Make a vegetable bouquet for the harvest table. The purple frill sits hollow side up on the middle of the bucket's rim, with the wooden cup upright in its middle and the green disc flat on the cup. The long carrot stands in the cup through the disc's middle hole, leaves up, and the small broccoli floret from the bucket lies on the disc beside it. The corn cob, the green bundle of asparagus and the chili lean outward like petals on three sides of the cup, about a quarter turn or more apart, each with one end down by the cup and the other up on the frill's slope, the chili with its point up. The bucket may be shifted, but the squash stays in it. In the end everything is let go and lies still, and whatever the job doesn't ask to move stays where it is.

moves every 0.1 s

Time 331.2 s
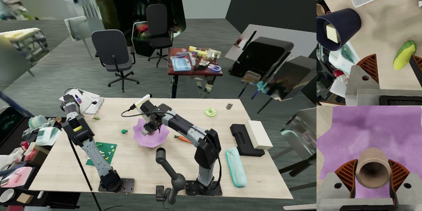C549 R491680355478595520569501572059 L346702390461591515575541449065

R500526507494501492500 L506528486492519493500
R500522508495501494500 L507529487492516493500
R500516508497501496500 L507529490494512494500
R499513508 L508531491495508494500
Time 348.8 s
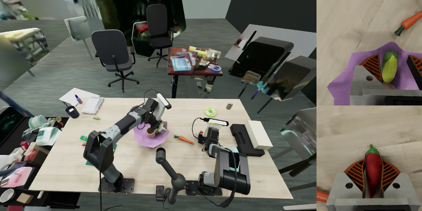C549 R580716362503575566598510484029 L508680366548584524545499411055

R474442501501496498500 L480441503509489493500
R474434512506496497500 L471453504506485493500
R475440509505497497500 L464472501501482495500
R484456507505499497500 L474483500499486497500
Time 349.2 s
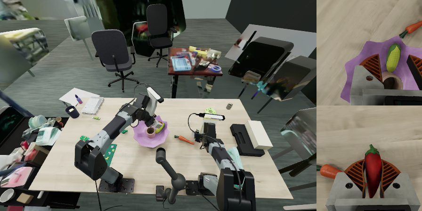C549 R571704360499578562599509491029 L499668367549580534556501417055

R482458506504499497500 L473490497498486498500
R478457502502499498500 L469494496497485498500
R472451501502498498500 L462494496497483498500
R481454507506500499500 L471495494498487498500
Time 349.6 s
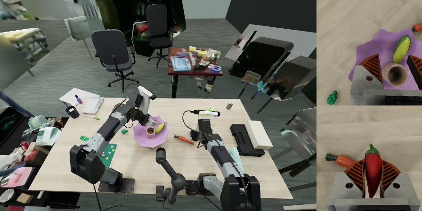C549 R563697357497583556600507495029 L490666368545581538567497426055

R480456506506501499500 L472498493497487498500
R477458500503500499500 L468501492496485498500
R469454498502499499500 L462502492495483498500
R479459504505500500500 L473500493496487498500
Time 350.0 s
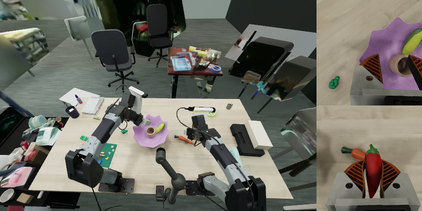C549 R554688354495585552600506499029 L479666368540582540577493436055

R478463503504501500500 L474500493497487498500
R476467497500500499500 L471501492496486498500
R467463496499499499500 L464502491495483498500
R476466503 L474500493497487498500
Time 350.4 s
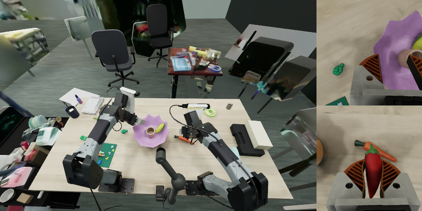C549 R545681351494588547600505503029 L469667368535584542585490448055

R476467502503501501500 L475502493497488498500
R474468496500500500500 L471503492496487498500
R465465494500499501500 L465504491495484498500
R473470500503500502500 L476502492497488498500
